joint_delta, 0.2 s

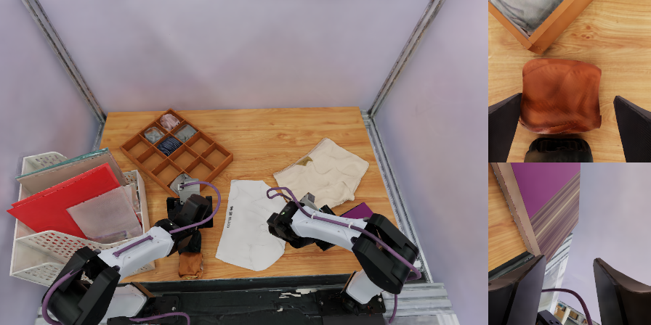R joints 49 94 52 -84 51 43, 172 -292 124, 34 -79 -50, 21 -46 86, 50. L joints -37 79 33 -5 -28 -27, 281 172 50, 72 3 -69, 2 -100 -3, 86. Camera -90 32 979, 52 -4 -85, -4 -100 2

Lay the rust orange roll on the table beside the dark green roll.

R500500500500500500501 L501498500500502501499
